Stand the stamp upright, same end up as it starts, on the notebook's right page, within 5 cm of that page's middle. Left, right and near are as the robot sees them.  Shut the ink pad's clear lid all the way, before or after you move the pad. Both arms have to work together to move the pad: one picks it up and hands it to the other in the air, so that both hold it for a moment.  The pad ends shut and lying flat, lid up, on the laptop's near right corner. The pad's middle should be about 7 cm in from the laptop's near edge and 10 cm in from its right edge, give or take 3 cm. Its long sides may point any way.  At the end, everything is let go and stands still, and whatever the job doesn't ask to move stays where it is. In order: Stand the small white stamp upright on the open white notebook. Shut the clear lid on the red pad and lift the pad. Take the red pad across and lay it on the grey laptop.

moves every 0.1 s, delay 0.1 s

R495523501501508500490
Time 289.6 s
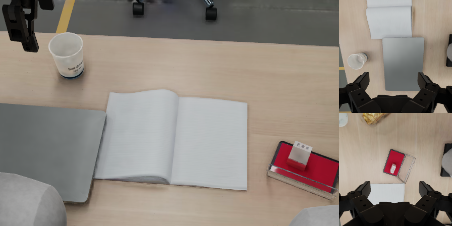C553 R564644381499600497493496400085e557557265 L445641395501600502489502401085e432557276

R490545502501516499490
R485574501502523499480
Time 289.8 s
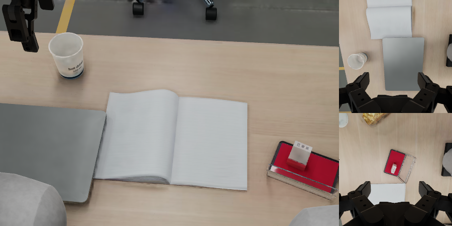C553 R563649382500600499485499401075e556557267 L445641395501600502489502401085e432557276

R481596499501526500489
R483602498500523500483
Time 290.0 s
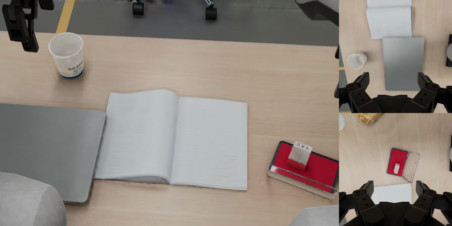C553 R561658383500600501476501403064e556556270 L445641395501600502489502401085e432557276

R487600497499520500493
R491584498498514501492
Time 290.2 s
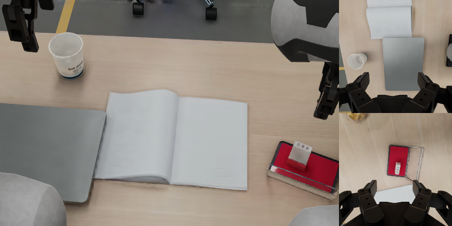C553 R558673383501600502466503406057e555553277 L445641395501600502489502401085e432557276

R493571500497509501500
R495546501497506501500
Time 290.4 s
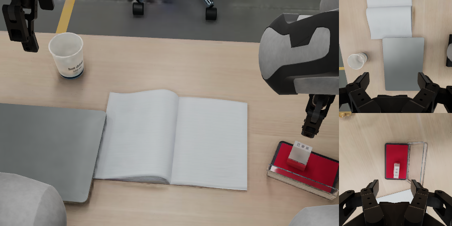C553 R557684382501600502462502408056e555551287 L445641395501600502489502401085e432557276

R497527502498504501500
R499512502499503501500
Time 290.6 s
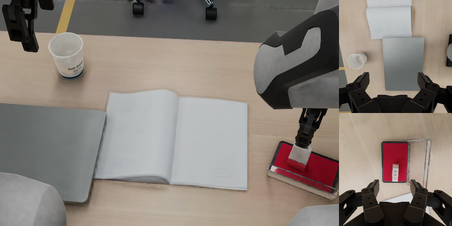C553 R556690382501600500460500408056e556550294 L445641395501600502489502401085e432557276

R500503503
R500500503
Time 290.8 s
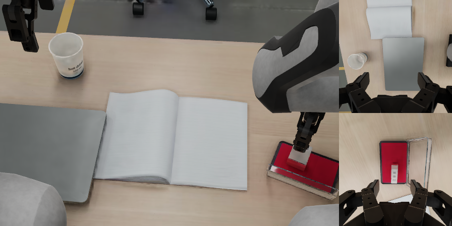C553 R556690382501600500460500408056e556549296 L445641395501600502489502401085e432557276

hold
hold
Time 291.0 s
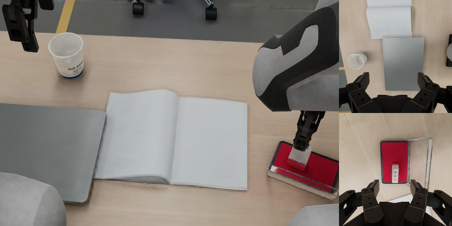C553 R556690383500600500459500409056e556549296 L445641395501600502489502401085e432557276

hold
hold
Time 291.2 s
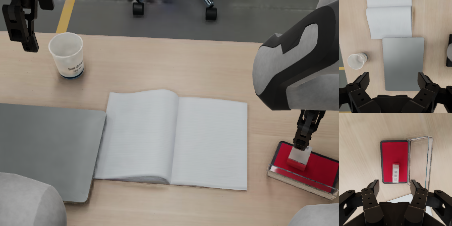C553 R556690383500600500459500409056e555549297 L445641395501600502489502401085e432557276

hold
hold
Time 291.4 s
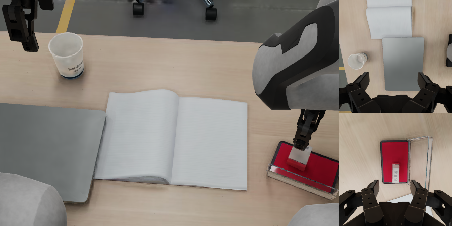C553 R556690383500600500458500409056e555549297 L445641395501600502489502401085e432557276

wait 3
R501516498500500500494
R503529497500500500494
R503540495499500500490
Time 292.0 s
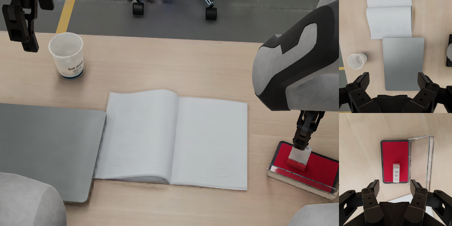C553 R556692383500600502458501409050e556549300 L445641395501600502489502401085e432557276

R503546493
R502541494498499500493
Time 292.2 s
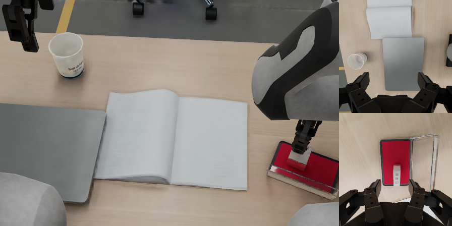C553 R557698383500600501458501409045e556550307 L445641395501600502489502401085e432557276

R502533496
R502520498
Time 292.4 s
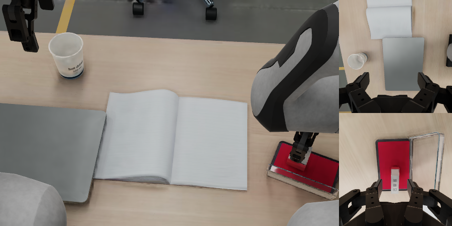C553 R557705381499600500457500410042e558551316 L445641395501600502489502401085e432557276

R501509500
R501501503
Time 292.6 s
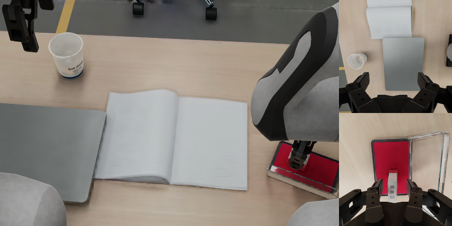C553 R557707381499600499457499410042e558551319 L445641395501600502489502401085e432557276

R501498504
R501497503501498499460
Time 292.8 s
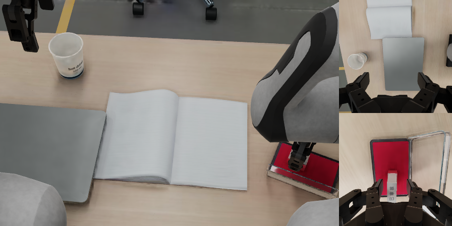C553 R557707381499600500457499410042e558551319 L445641395501600502489502401085e432557276

R502498502500498499460
R502498501500499499460
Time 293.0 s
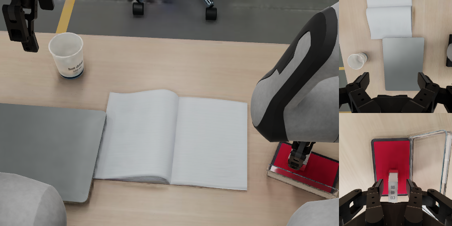C553 R557707381499600500458500409025e558551319 L445641395501600502489502401085e432557276

R502499501500500499475
R501499500500500499486
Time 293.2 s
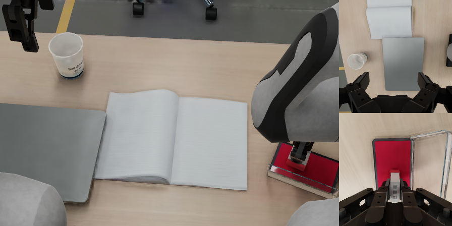C553 R557707382500600500458500409014e559551319 L445641395501600502489502401085e432557276

R501499499500500500486
R501499499500500500486
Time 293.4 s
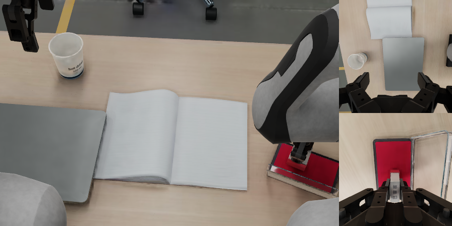C553 R557707382500600500458500409014e559551319 L445641395501600502489502401085e432557276

hold
R501488499
R500478499
R497456500
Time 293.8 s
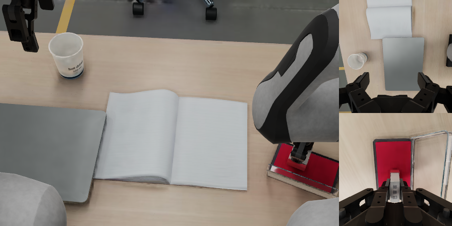C553 R557706382500600500458500409014e558551317 L445641395501600502489502401085e432557276

R492437502
R469437508
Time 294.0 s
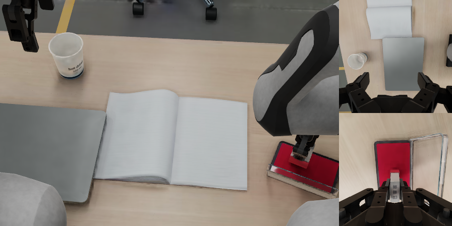C553 R557698383501600498457498410014e557550308 L445641395501600502489502401085e432557276

R447444512502498501490
R427466514
